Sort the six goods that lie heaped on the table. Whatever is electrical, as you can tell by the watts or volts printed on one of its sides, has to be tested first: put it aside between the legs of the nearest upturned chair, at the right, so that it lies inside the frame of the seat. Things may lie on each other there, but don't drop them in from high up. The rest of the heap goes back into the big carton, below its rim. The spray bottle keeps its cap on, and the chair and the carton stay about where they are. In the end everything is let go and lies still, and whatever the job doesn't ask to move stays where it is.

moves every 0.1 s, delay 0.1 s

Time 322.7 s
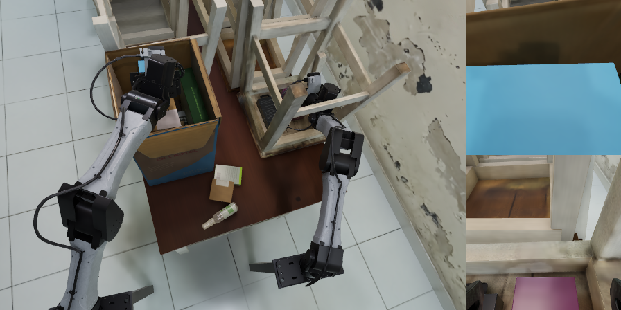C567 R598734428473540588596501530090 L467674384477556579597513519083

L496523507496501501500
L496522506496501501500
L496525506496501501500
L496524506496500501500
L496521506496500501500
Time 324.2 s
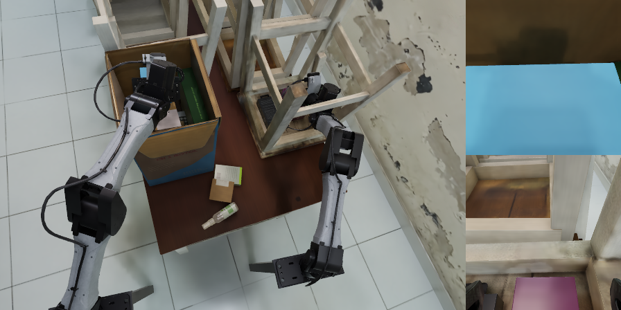C567 R598734428473540588596501530090 L466684385476560576597516518083

hold
hold
L500502499
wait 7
L500501499499500500516
L500501499499500500516
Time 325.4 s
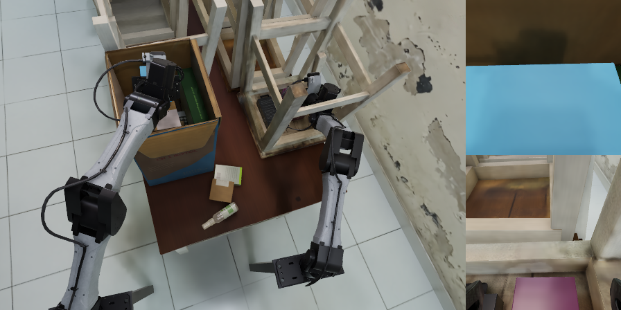C567 R598734428473540588596501530090 L466683386477559577597515518085

L500501499499500500510
hold
hold
hold
L499487497502500499500
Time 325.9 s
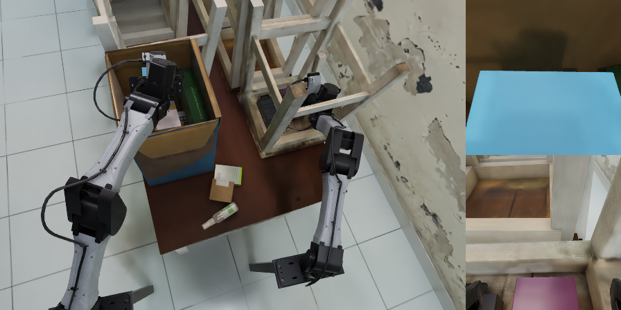C567 R598734428473540588596501530090 L466682386477559577597515518097

L498474495504500499500
L498469494504500498500
L498463494505500498500
L498455493505500498500
L498446492506500497500
L503425487510500496500
L508413481513501495500
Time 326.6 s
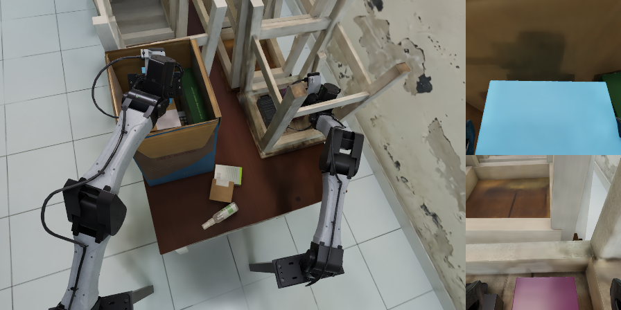C567 R598734428473540588596501530090 L466677386477558578597514518097

L507426482511501495500
L514423474512501495500
L522427465511501495500
L527442458508501496500
L526457454505500497500
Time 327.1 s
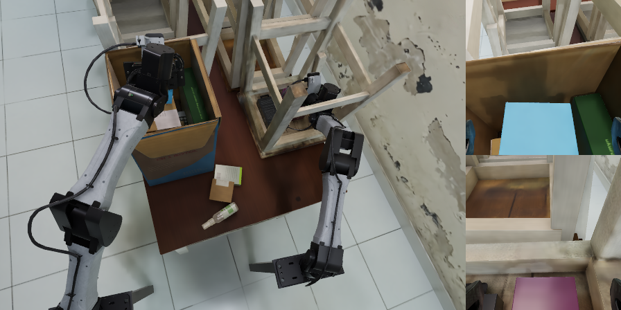C567 R598734428473540588596501530090 L471656380482550585598508516097

L522470455503498498500
L509480469502496498500
L508486469501496499500
L509490464500496500500
L512492456499496501500
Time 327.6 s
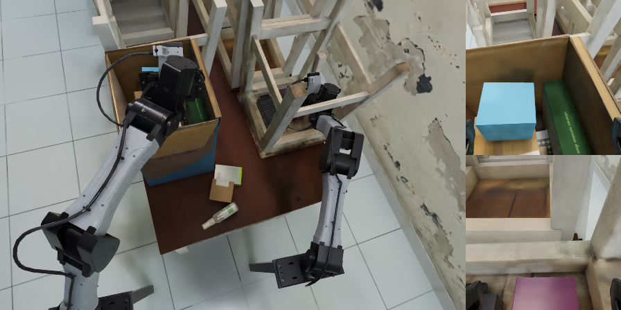C567 R598734428473540588596501530090 L483650367486550585599507512097

L509486463501496500500
L509484462502496499500
L507486460501494500500
L507490455500494500500
L501489465501494500500
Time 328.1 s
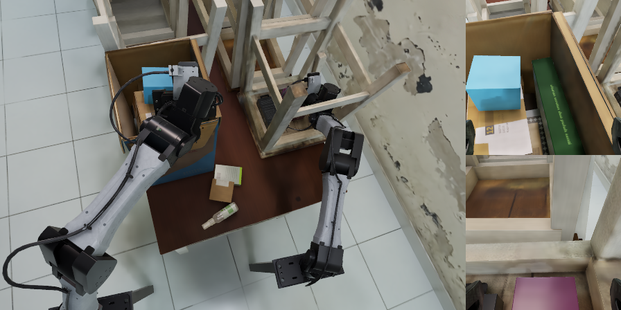C567 R598734428473540588596501530090 L492651355487552584599508511097

L501493461500494501500
L498496459500492501500
L495498460500492502500
L496499458500492502500
L497500457501492501500
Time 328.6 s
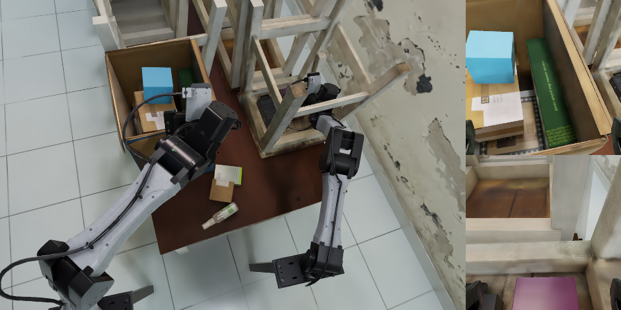C567 R598734428473540588596501530090 L499653342485555582599509512097

L496503459501492500500
L497506461502493499500
L497514468502495499500
L498521473501497499500
L499519481502497497500
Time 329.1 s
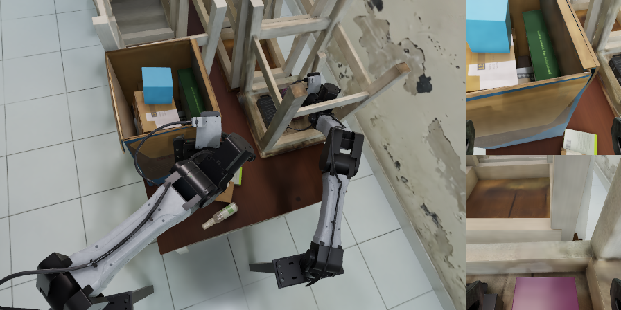C567 R598734428473540588596501530090 L504661329483558580599511513097

L502519486503498496500
L504519488504499495500
L506523487504501495500
L505514490504501494500
L507514492503502493500
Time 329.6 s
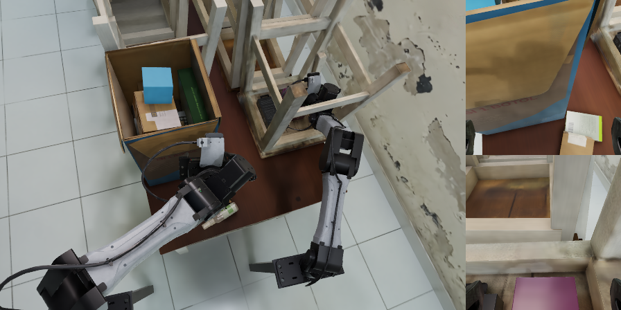C567 R598734428473540588596501530090 L506676324483561578598514511097

L509517493503502493500
L510527491501503494500
L509523491501503495500
L510528493500504495500
L511535495499504496500
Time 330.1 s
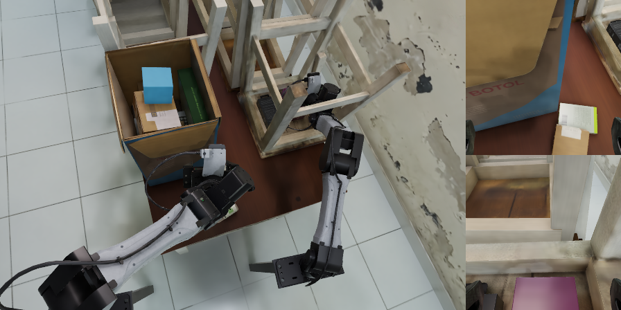C567 R598734428473540588596501530090 L509686321489561578599510507097

L511546494497505497500
L510541494497504498500
L509542493497505499500
L511541494498505498500
L511547493497506499500
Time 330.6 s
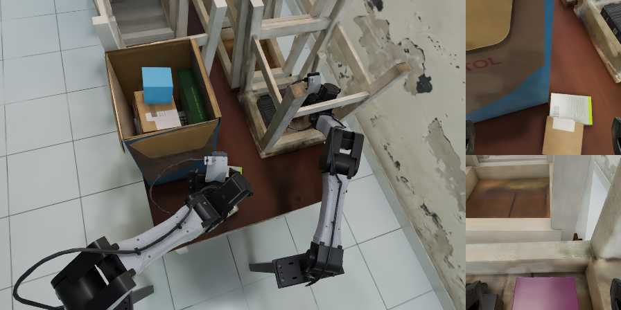C567 R598734428473540588596501530090 L513699320494564577600507502097

L508541493497505500500
L508541493497505500500
L509540494498506499500
L509546494497506499500
L506541493497506500500
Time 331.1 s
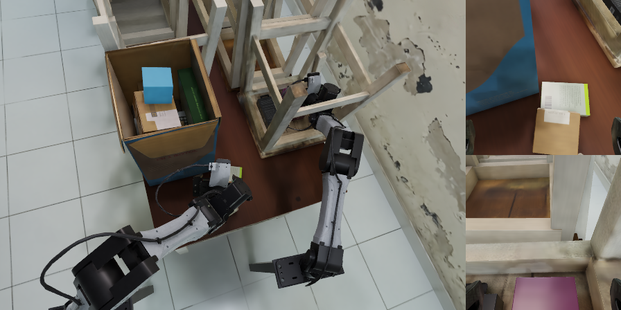C567 R598734428473540588596501530090 L517714320498567574600506497097

L506541493497506500500
L507541495498506500500
L508546496498506500500
L505539494497505500500
L506537496498504500500
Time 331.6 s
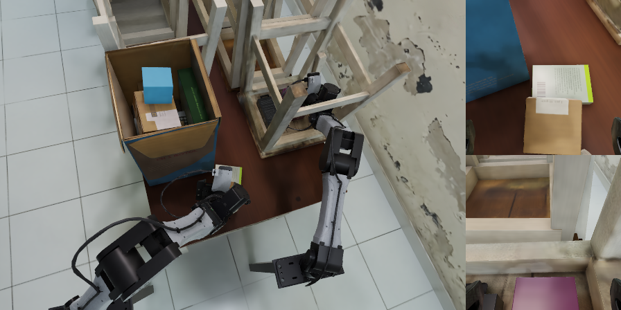C567 R598734428473540588596501530090 L519731319502570571599507491097

L509533500499504498500
L510534502499504498500
L509531503499504498500
L510522505500504498500
L510515506501503497500
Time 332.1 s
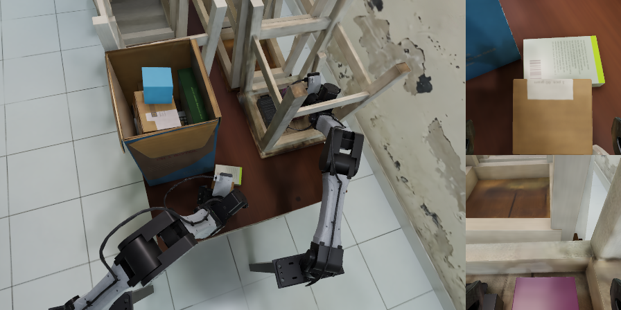C567 R598734428473540588596501530090 L521746318504573568599508486097

L508508505502502497500
L505508504
L503509504
L503510505
L501508504
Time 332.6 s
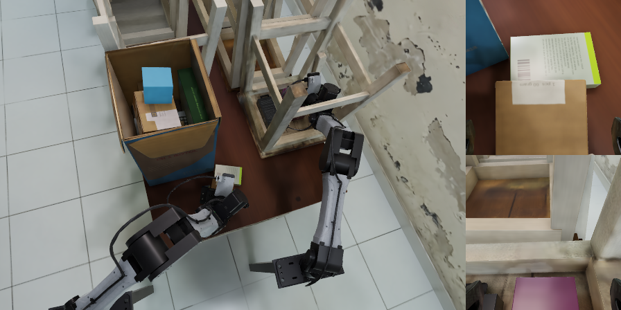C567 R598734428473540588596501530090 L524751319506573568599506484097

L500507504500501500500
L500507505
L500508506
L498509505
L497507503
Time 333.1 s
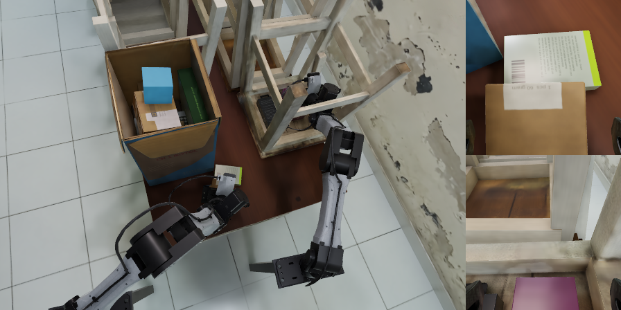C567 R598734428473540588596501530090 L525753321507573568598506484097

L498504502
L499502502
L499501502
L499501502
L498502502
L498502502
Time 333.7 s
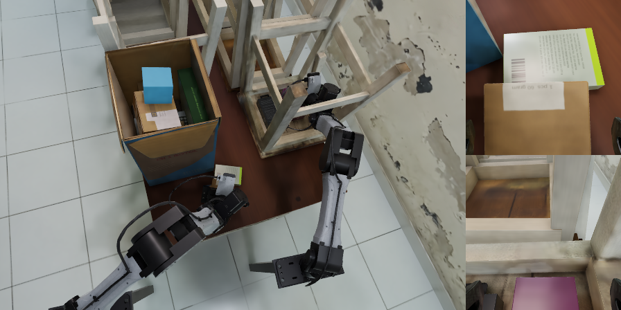C567 R598734428473540588596501530090 L525754321507573568598506483097

L498502501
L498502500
L499501499
L499501498
L498501498
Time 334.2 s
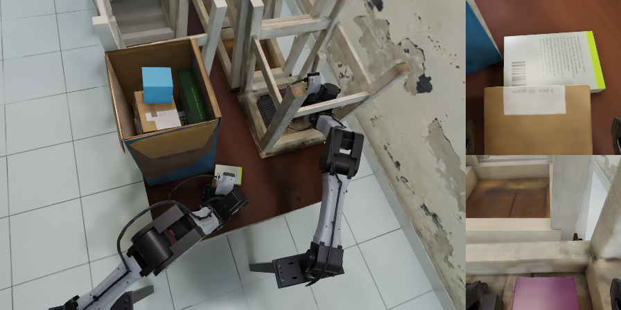C567 R598734428473540588596501530090 L525754322507572569598506484097

L498501498
L498501501
L497501504
L496500506
L496499509
L498498510
L500498508
L503498505
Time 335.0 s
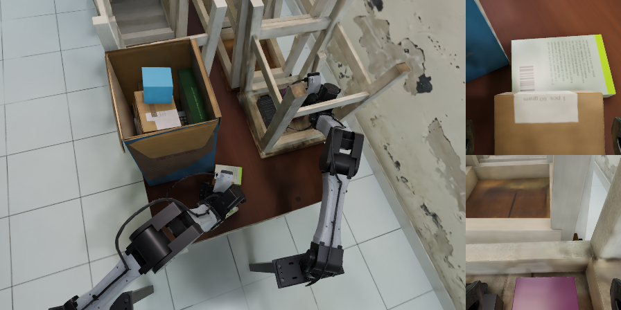C567 R598734428473540588596501530090 L523755324507573568599506484097

L504498502
L504498502
L503498502
L503498502
L502499501
hold
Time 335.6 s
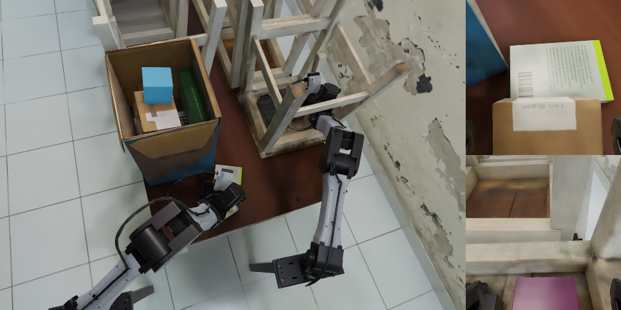C567 R598734428473540588596501530090 L523754325507572569599505484097

hold
L499502498
L498502498
L499502498
hold
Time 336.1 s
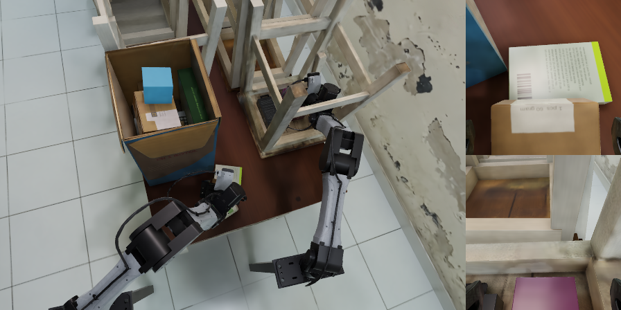C567 R598734428473540588596501530090 L524754325507572569598506484097

hold
hold
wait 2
L504504503500499499500
L508508506501499498500
L507515506
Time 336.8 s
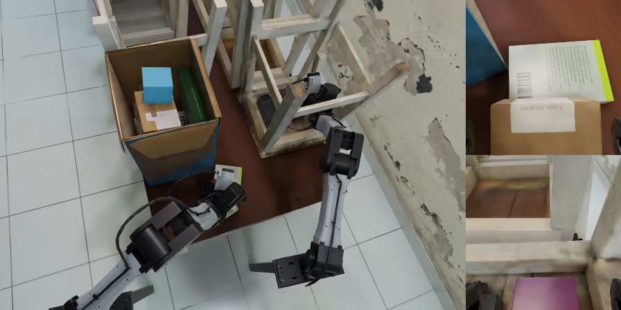C567 R598734428473540588596501530090 L524755326507573568598506484097

L504519504
L501518502
L501514503501499499500
L502507504
L503503505502499497500
